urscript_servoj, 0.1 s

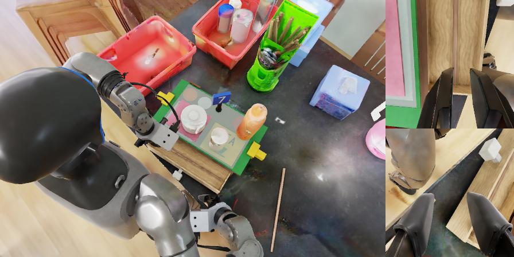R joints 47 -48 -26 -15 -30 -63 46, 43 -201 83, 11 58 -81, 80 42 42, 32. L joints -83 31 -82 -27 -91 70 23, 149 -20 105, 2 -29 -96, -99 12 -6, 15. Camera -4 -202 809, 31 15 -94, 43 -90 -1
servoj([0.8188, -0.8424, -0.4607, -0.2533, -0.5173, -1.0945, 0.8017]) # right
rq_move(156) # right
servoj([-1.4572, 0.5359, -1.4272, -0.4676, -1.5853, 1.2133, 0.3974]) # left
rq_move(208) # left

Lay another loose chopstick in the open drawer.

servoj([0.8645, -0.9110, -0.4613, -0.0683, -0.3804, -1.0947, 0.7929]) # right
rq_move(161) # right
servoj([-1.4666, 0.5261, -1.4248, -0.4651, -1.5859, 1.2177, 0.4027]) # left
rq_move(211) # left
